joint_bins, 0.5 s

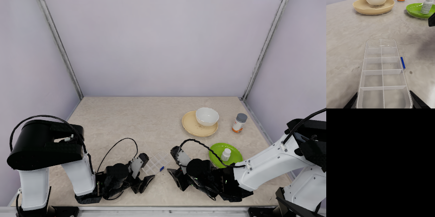R joints 79 96 29 31 31 18, 164 -42 73, 64 60 -48, -68 73 -1, 47. L joints -71 113 18 66 -22 -10, 178 70 15, 60 -66 -45, -74 -67 -1, 66. Camera -175 0 653, 77 0 -63, 0 -100 0

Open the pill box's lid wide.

127 160 131 156 127 127 130 128 128 128 128 128 128 167
